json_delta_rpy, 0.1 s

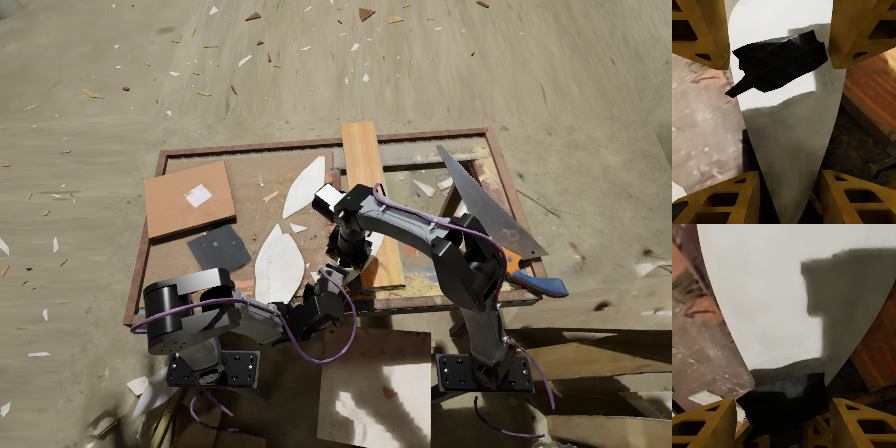R 249 3 55, -8 8 -99, -43 -90 -4, 41. L 198 27 17, 73 -40 -55, -48 -88 1, 25. Camera -133 11 922, 49 2 -87, 2 -100 -1

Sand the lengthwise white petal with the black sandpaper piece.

{"right": {"position": {"x": -0.7, "y": -1.4, "z": -2.9}, "rotation": {"roll": -0.3, "pitch": 0.4, "yaw": 0.1}, "grip": 0.41}, "left": {"position": {"x": -0.2, "y": -0.1, "z": -0.4}, "grip": 0.20}}
